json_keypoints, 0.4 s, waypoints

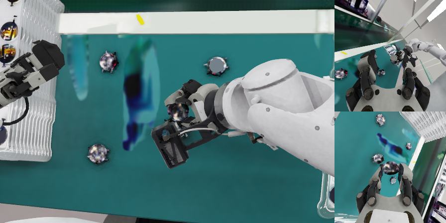R 311 -62 168, 4 68 -73, 79 43 44, 44. L 366 143 291, 50 -86 0, -60 -35 72, 65. Camera 199 -178 859, 15 20 -97, 8 -98 -19
{"right": {"points": [305.9, -143.6, 255.9, 285.5, -76.1, 153.6, 336.5, -48.6, 181.8]}, "left": {"points": [306.1, 246.4, 290.4, 340.8, 127.9, 321.4, 392.2, 157.5, 260.4]}}

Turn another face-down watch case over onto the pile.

{"right": {"points": [297.3, -101.4, 252.6, 292.9, -52.6, 142.6, 309.0, -42.3, 148.4]}, "left": {"points": [302.1, 286.0, 301.3, 353.3, 173.4, 332.1, 400.3, 210.9, 270.2]}}
